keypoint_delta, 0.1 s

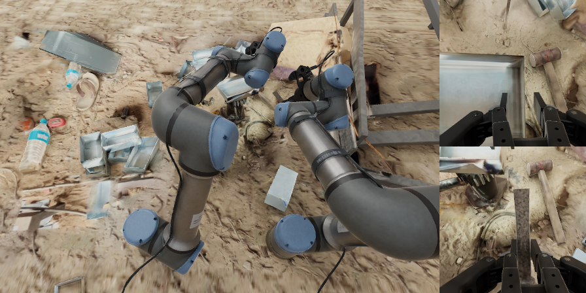R 293 722 672, -23 87 44, 89 0 46, 20. L 168 748 838, -9 92 38, 92 -7 38, 35. Camera 977, 1 84 54, 100 -1 0

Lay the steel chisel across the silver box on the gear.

R500500500517500509482500491 L499489500496501498504500501
